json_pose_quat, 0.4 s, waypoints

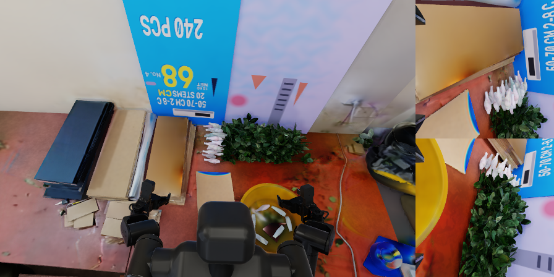R 366 -331 241, 76 31 -57, 35 -94 -5, 101. L 359 275 220, 76 -26 -60, -32 -95 1, 99. Camera -82 46 1350, 56 1 -83, 4 -100 2
{"right": {"position": [0.366, -0.331, 0.241], "rotation": [0.103, -0.873, -0.147, -0.453], "gripper": 0.101}, "left": {"position": [0.359, 0.275, 0.220], "rotation": [0.078, 0.884, -0.140, 0.440], "gripper": 0.099}}

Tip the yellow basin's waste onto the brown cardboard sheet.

{"right": {"position": [0.366, -0.352, 0.235], "rotation": [0.120, -0.876, -0.165, -0.436], "gripper": 0.094}, "left": {"position": [0.357, 0.220, 0.212], "rotation": [0.091, 0.885, -0.149, 0.431], "gripper": 0.094}}
